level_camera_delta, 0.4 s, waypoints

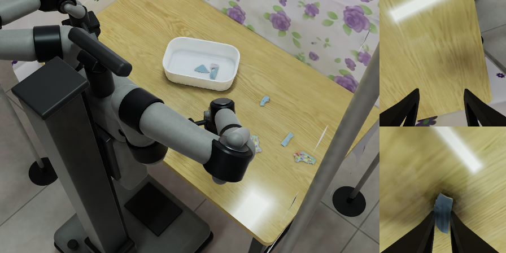R 79 1242 764, 0 100 1, -11 -1 99, 17. L -331 1114 1049, 0 100 0, -88 0 -47, 50. Base. Camera 1260, 0 84 55, 100 0 0

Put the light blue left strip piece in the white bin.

R461438631500487500495 L500500500500500500501 B500500500
